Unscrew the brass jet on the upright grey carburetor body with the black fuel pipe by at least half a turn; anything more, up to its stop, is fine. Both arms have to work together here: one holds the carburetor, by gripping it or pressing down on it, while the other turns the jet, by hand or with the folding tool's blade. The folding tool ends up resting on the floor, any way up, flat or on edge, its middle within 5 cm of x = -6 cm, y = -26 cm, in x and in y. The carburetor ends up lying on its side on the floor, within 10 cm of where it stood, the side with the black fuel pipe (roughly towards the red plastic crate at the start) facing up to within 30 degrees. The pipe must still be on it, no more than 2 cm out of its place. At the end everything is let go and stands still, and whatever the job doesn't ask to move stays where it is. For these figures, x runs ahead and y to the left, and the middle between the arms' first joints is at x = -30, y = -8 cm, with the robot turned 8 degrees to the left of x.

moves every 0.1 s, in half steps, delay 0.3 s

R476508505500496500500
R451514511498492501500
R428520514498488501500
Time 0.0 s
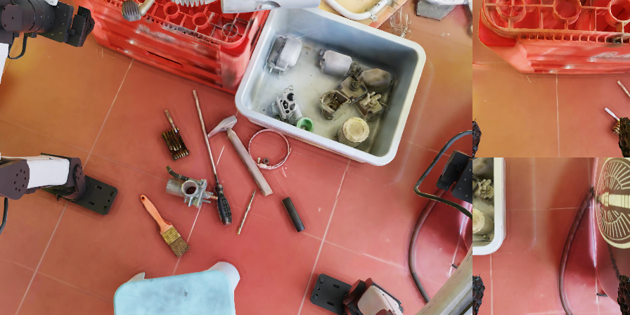C577 R606709294517588544592503460094 L419712367518586547593500464094

R422514515501490497500
R424512514503494497500
R451504511505500496500
R453506513506502498495
R448510515506500498495
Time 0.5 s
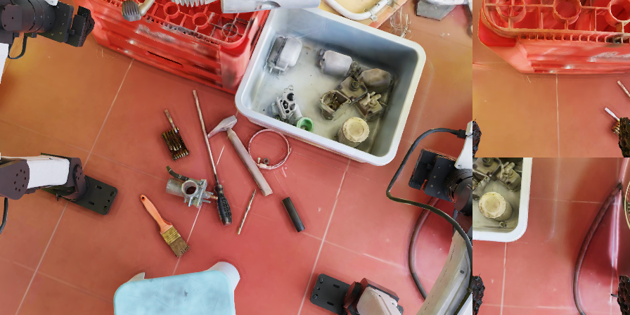C577 R593714296510591541596503471094 L419712367518586547593500464094

R431514517504496498500
R451506513
R455506516506502498500
R447510517506500498500
R430516520504496498500
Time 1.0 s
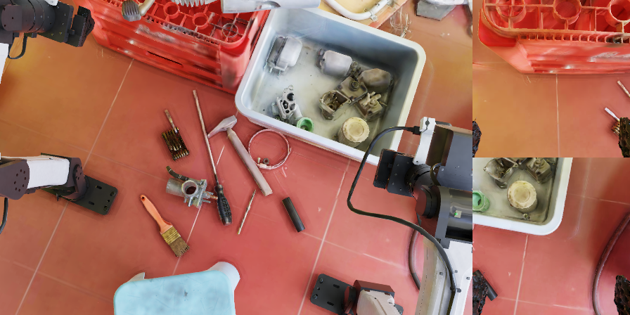C577 R577718299505591540598502481090 L419712367518586547593500464094

R451512518
R454514521504502498495
R445518524504500498495
R429526527501496497500
R449520523
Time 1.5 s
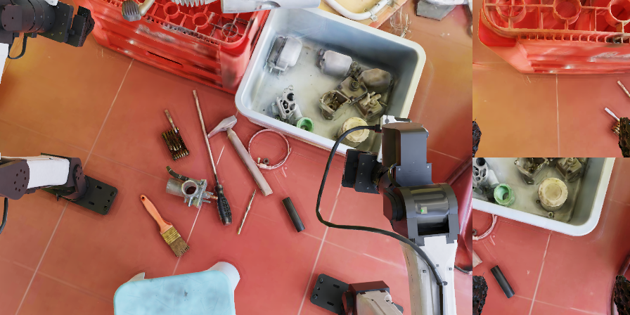C577 R566721301503591541599502487088 L419712367518586547593500464094

R451520524502502499500
R445520524502500499500
R429526527502494499500
R444520523
R447520524502500499500
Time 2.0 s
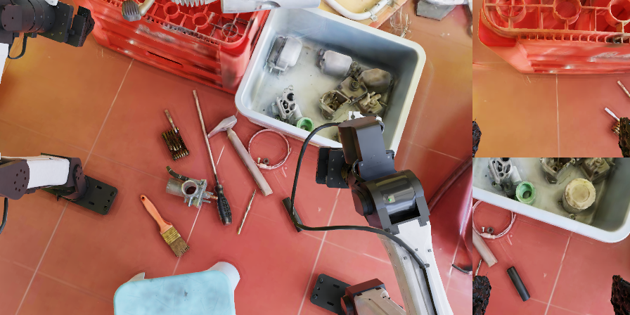C577 R553725304501592540600502494085 L419712367518586547593500464094

R441522526502498499500
R425526528502494499500
R443516525
R444510527507498501494
R437508530507496501494
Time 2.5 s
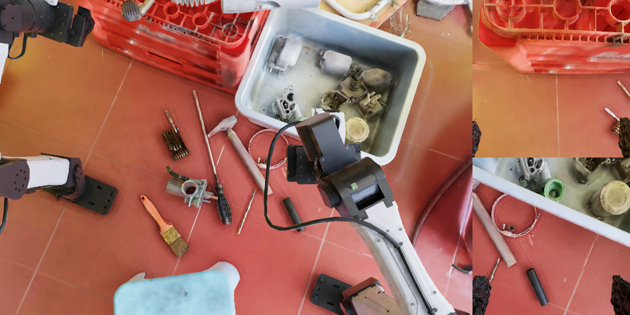C577 R539731307498593537600501502085 L419712367518586547593500464094

R420514532505492502500
R437508530507496501500
R439506529508496503500
R432504530508496503500
R417510534506492504500
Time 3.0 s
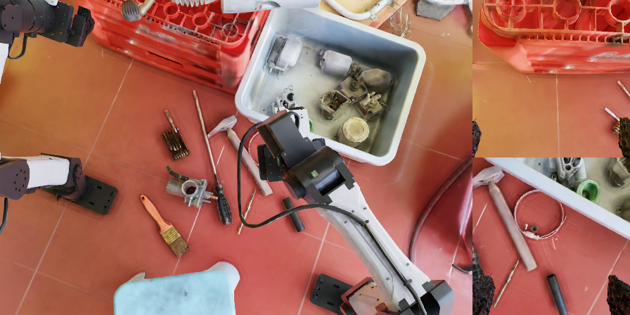C577 R525738310496594534599500511080 L419712367518586547593500464094

R434508529506494504500
R436512528506494504495
R431512528506494504495
R413518529504490505500
R430514524504494505500
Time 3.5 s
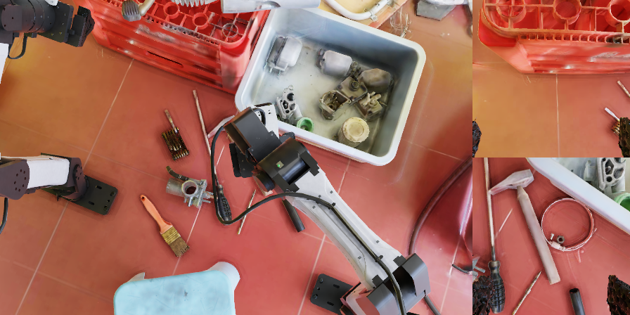C577 R514742312494594533599500517079 L419712367518586547593500464094

R432514523504494505500
R425514524502492506500
R410520528502490506500
R427518521502492504500
R429522516500490504500
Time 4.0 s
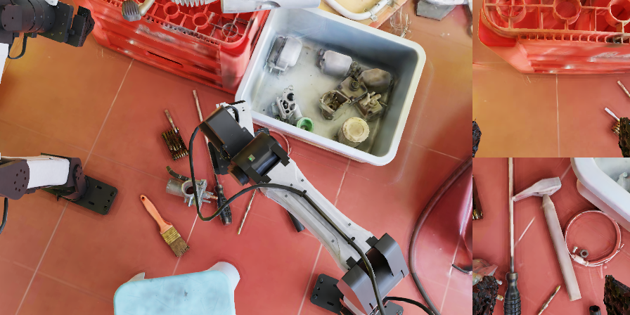C577 R502747316492594532597500523075 L419712367518586547593500464094

R425522517500490504500
R409526522500486506500
R428524514500488504500
R429526512497486503494
R432522513497486503494
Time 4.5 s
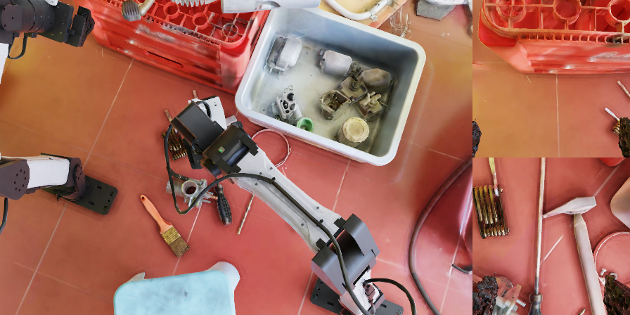C577 R488753320489594532596501529075 L419712367518586547593500464094

R428522514499486503500
R441528503496486500500
R455526497495488498500
R465520495494490496500
R474518493494490496500
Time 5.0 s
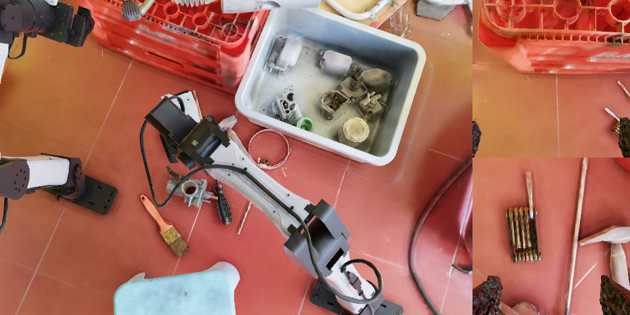C577 R474757324485594532594503535070 L419712367518586547593500464094

R477518492493490494500
R484522487491490495500
R485522489491492495500
R486522486491492493500
R483522490493492494500
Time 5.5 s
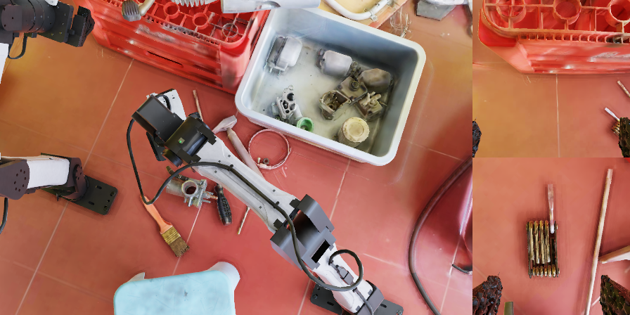C577 R467759326482593532592505538070 L419712367518586547593500464094

R488520486493492494500
R495520483493492492500
R498516484493494494500
R498514486493494494500
R499514487493496494500
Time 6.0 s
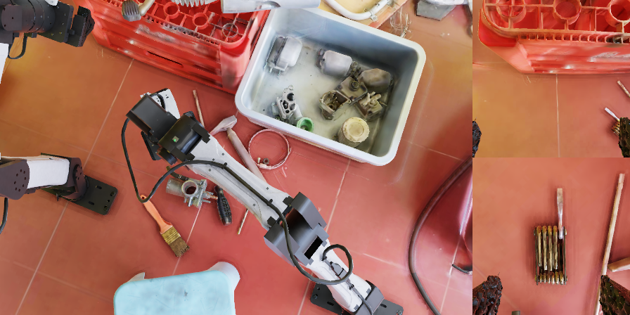C577 R465761327482593531592505540070 L419712367518586547593500464094

R499514487493494494500
R499514487493496494500
R502510488494496496500
R502504495
hold
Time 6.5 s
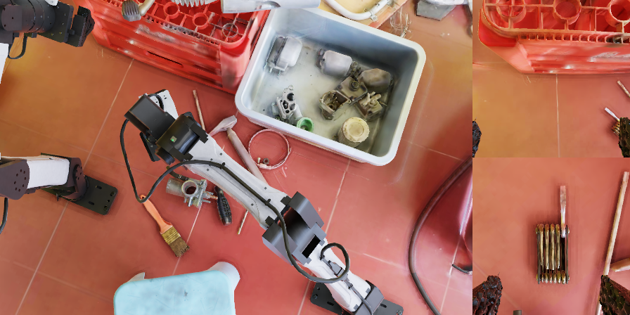C577 R464762326482594529591504541070 L419712367518586547593500464094

hold
hold
hold
hold
hold
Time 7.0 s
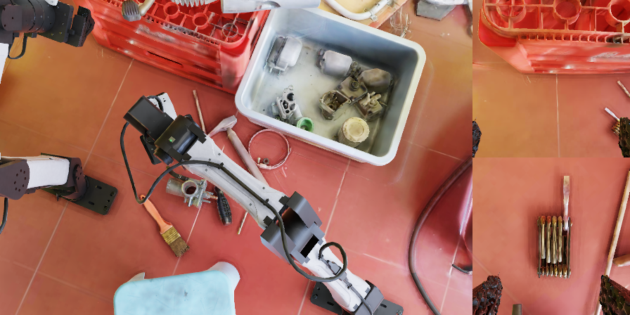C577 R464763324483595527590504543070 L419712367518586547593500464094

R501516502
R499530503499502498500
R499556503498502494500
R499576507498502494500
R499568507
R497566508498504496500
R493552514
R491548515
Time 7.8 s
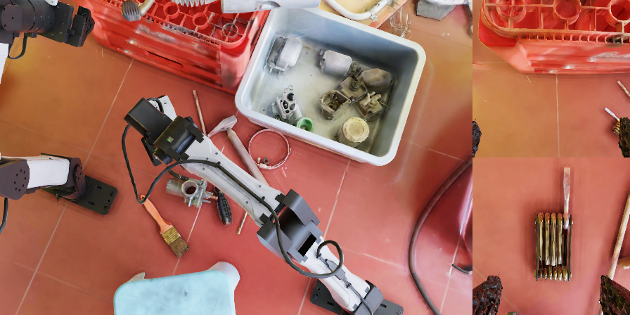C577 R465771324487596524590501543070 L419712367518586547593500464094

R493544516503504503494
R493542514503504501494
R493538514
R493536514
R493522514504502505500
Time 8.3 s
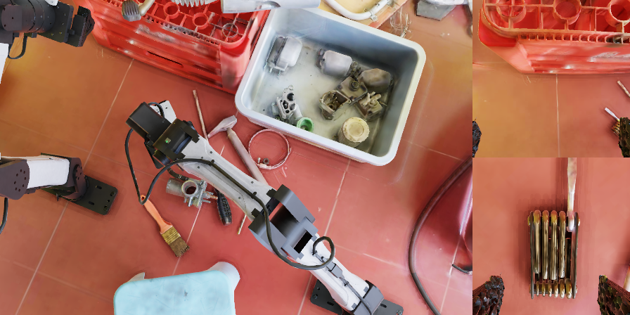C577 R464778324488597523590501543064 L419712367518586547593500464094

R492516516507502506500
R491518515506502504500
R494524513
R496522512
R498518512
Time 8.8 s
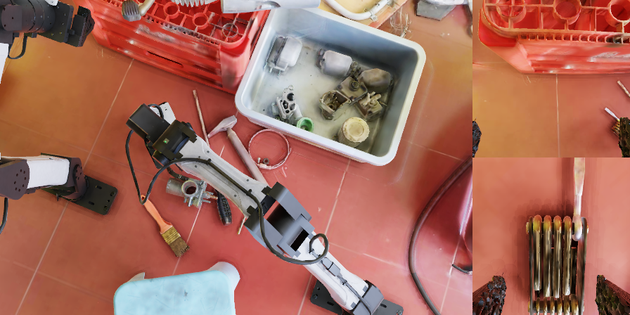C577 R464782325489597523590501543064 L419712367518586547593500464094

R498512512
R496508512
R498508512
R498508512
R499508509
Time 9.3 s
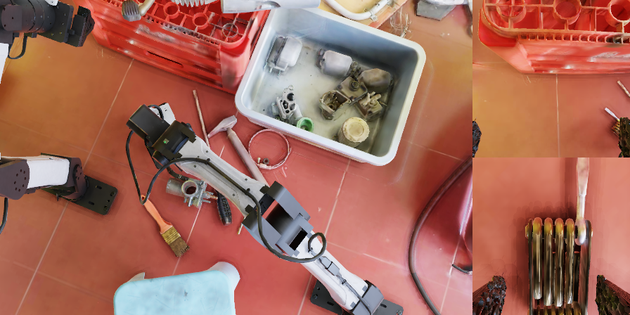C577 R463784325489597523590500543064 L419712367518586547593500464094

R502508506
R504506505
R506504504
R505504502
R505502502
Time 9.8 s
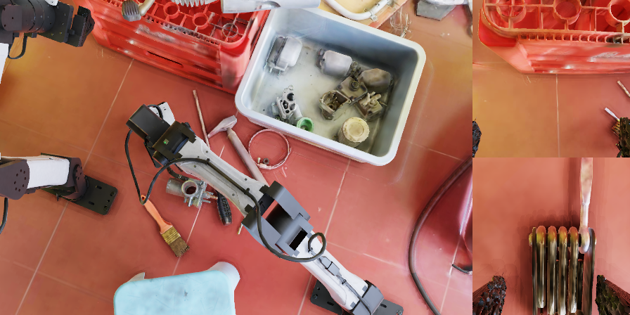C577 R462784326487596524590501543064 L419712367518586547593500464094

R505502502
R505500502
R503500503
hold
hold
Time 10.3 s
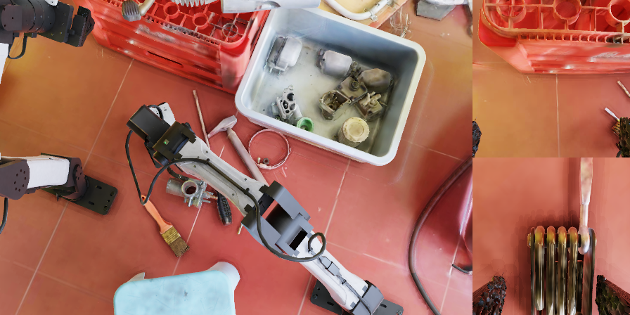C577 R463785326487596524591501543064 L419712367518586547593500464094

hold
hold
hold
R500498500500500500460
R500498500500500500460
R499496498499500503460
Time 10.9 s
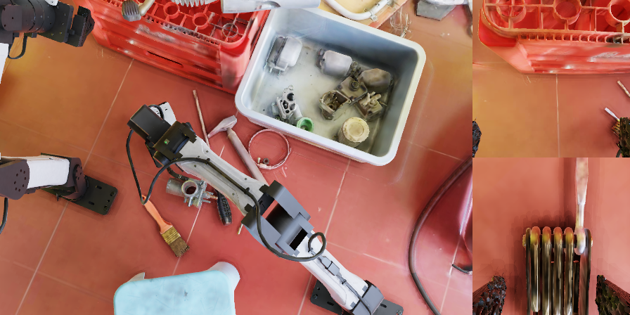C577 R463785327488596525591500542064 L419712367518586547593500464094

R499496498499500503461
R499498498499500503461
R499498498498500501461
R502476499
R502454499
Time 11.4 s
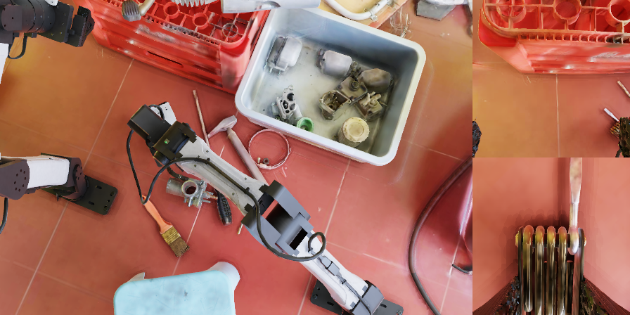C577 R463785327488596525591500542040 L419712367518586547593500464094

R508424499 L507508491
R511400500 L514516481498500501500
R512398497 L517520478
R536406483499494503490 L523520467499500503500
R560414471498490501490 L527520461
R574416464501486502490 L529524456501498502500
R567410473506484510490 L526526457501496502494
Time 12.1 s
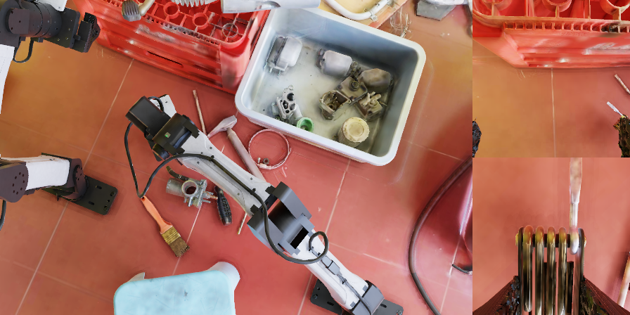C577 R465776328489596525591500541040 L421716365519588543593499462094

R556414479511480517490 L524526462501494502494
R552428479512478519490 L524528464501494502500
R530440488512480519490 L515518474503494501500
R528446489512480519490 L515518474503492501500
R533448486514480518490 L517520474503492501500
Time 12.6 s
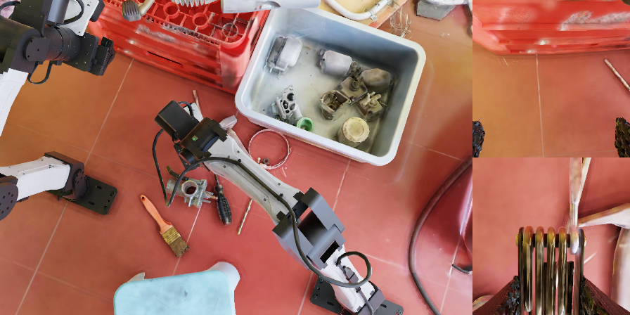C577 R483772320494598518589497545040 L428723355518590539591499459089

R550450475511478517490 L524528464501494502500
R533446486513482516490 L515520474501494502500
R530444490514482518490 L514520475501492502495
R533450486514480518490 L517522472501492502495
R552458474510478515490 L522528463501494502500
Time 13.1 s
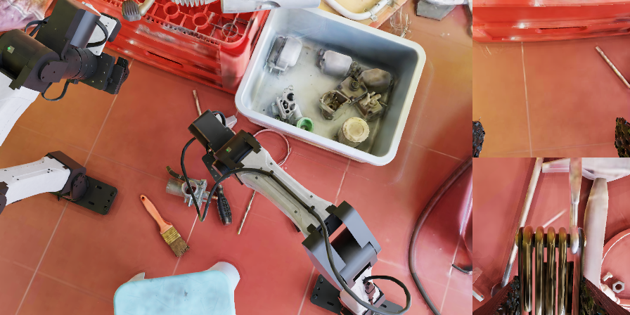C577 R497771314492598517585498552040 L434728348517592536591500458089

R538456482510480513490 L513520473501494502500
R535456486510480515490 L512518476501492502500
R536460483510478515490 L517520472501492502500
R556464473510476513490 L524528462498494505500
R540462482510480513490 L515522472499494503500
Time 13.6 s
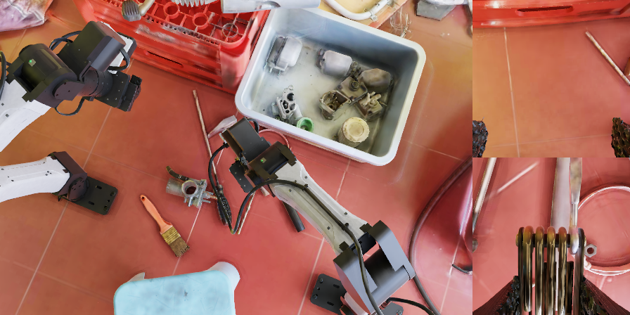C577 R510770310489598517582499557040 L439734341516593533591500458085

R537462485512478514490 L512522476498492505495
R540466482510476515490 L515528472496492506495
R557472475509476511490 L524534462493496509500
R540470482509478511490 L515530472495494509500
R539472480509476511490 L515528474493494509500
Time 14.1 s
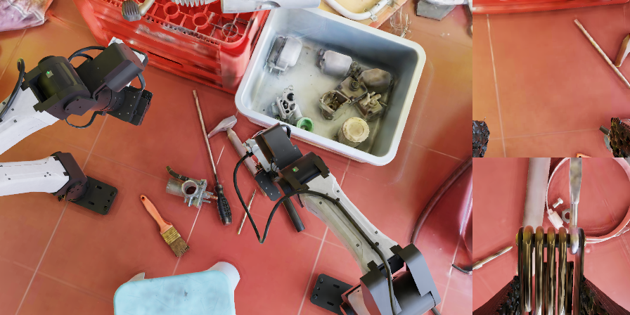C577 R523768305487598517578500563040 L444738335515594531590500457082

R546476475506474510490 L516528470493494509500
R563478468504474509490 L523534461489498511500
R545476473504476509490 L515528468491496510500
R542478466504474509490 L515528468489496511494
R546484460501472508490 L519528462487498510494
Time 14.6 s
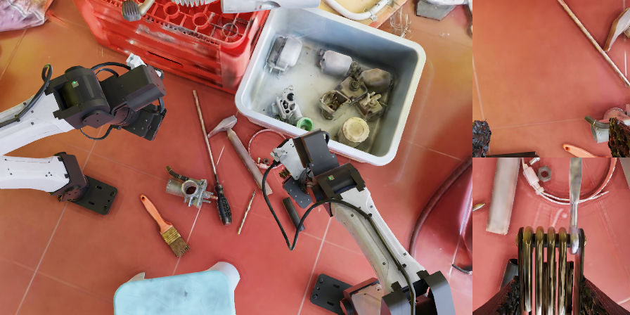C577 R537768302484597518573500568040 L450742327512596525590500456081

R562486455501472508490 L525532451483500511500
R543484461501476508490 L518524460484500509500
R534502460501474508490 L523520456482500509500
R532518461500472511490 L529518449479500511500
R535524464500476511490 L532516446478502509500
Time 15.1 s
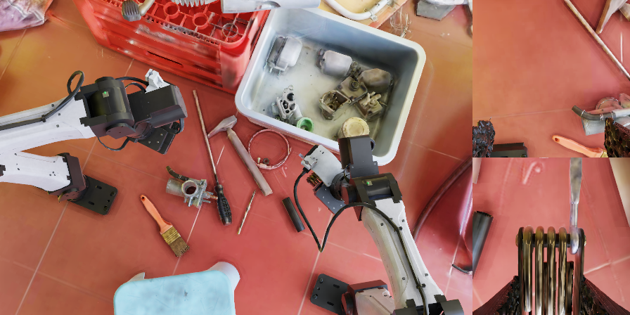C577 R552767299482597518569500572040 L455748320506598519589503455076

R516540476504478509490 L537514442474502511495
R489550489508478510490 L536510440474502511495
R478550500509482511490 L531508444474502511500
R479536511511488511490 L522510443475502512500
R481516523515490509490 L518508448475502512500
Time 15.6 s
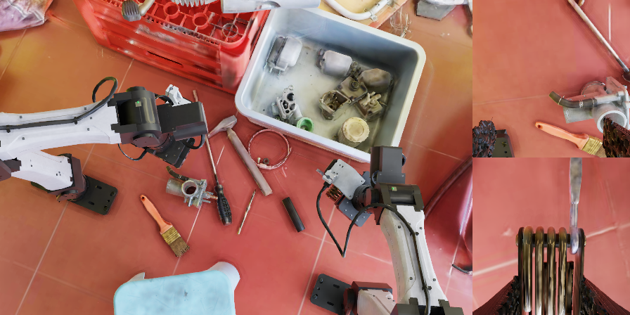C577 R561775293481597512564503577040 L461752312501600508588503452072

R481508523515492509490 L516506450477502512500
R481506516511492511490 L510504455479502513500
R480504510508494510490 L504500462483502511500
R480500508508494510490 L500498468485502510495
R480498508506494510490 L497498471487500512495
